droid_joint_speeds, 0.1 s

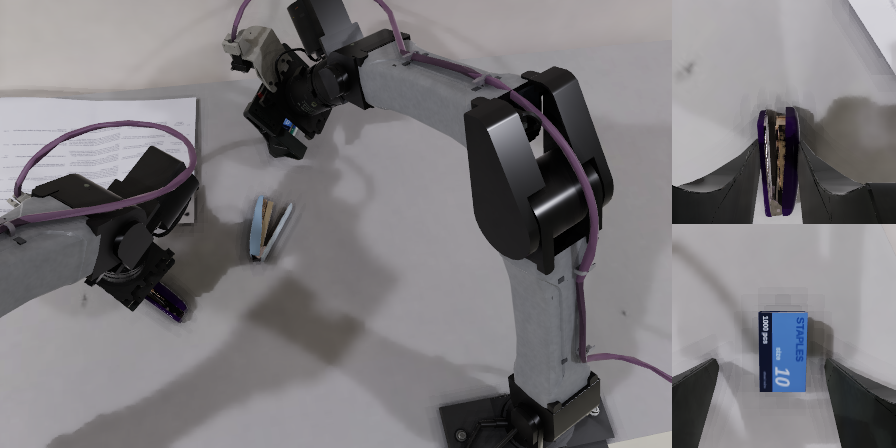R joints 22 127 93 -25 -22 -30, 457 -70 19, 30 54 -79, 86 -51 -2, 77. L joints -39 100 60 -47 -20 -83, 249 143 16, 25 24 -94, 71 -70 1, 25. Camera 7 -7 715, 38 -15 -91, -18 -98 8

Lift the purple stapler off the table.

[0.00, 0.00, 0.00, 0.00, 0.00, 0.00, 0.11, 0.00, 0.00, 0.00, 0.00, 0.00, 0.00, 1.00]
